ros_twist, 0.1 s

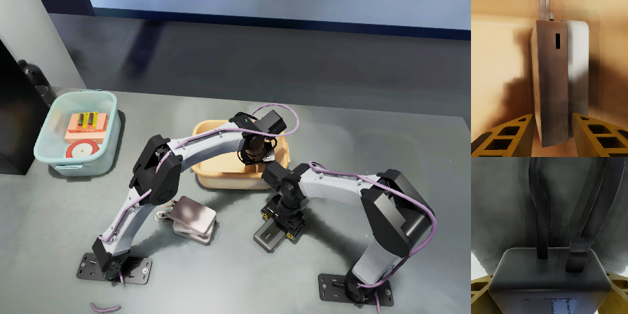R 166 -128 16, -15 9 -98, -61 -79 2, 71. L 358 -58 88, 32 -21 -92, 7 -97 25, 34. Camera -177 5 863, 57 2 -82, 8 -100 3

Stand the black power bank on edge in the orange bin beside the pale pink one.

right_twist: {linear: {x: 0.002, y: 0.005, z: 0.008}, angular: {x: 0.04, y: -0.02, z: -0.02}}
right_gripper: {position: 0.030}
left_twist: {linear: {x: -0.018, y: 0.005, z: 0.059}, angular: {x: 0.00, y: 0.00, z: 0.00}}
left_gripper: {position: 0.033}
